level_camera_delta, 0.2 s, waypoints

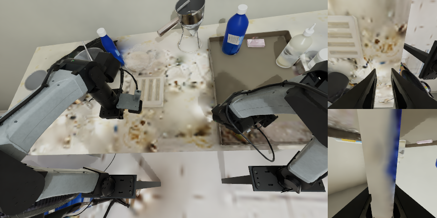R 310 544 261, 83 22 52, -54 3 84, 24. L -239 513 238, -1 100 -1, 0 -1 -100, 32. Camera 695, -14 90 42, 99 15 0

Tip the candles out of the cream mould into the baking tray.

R482496530487490479476
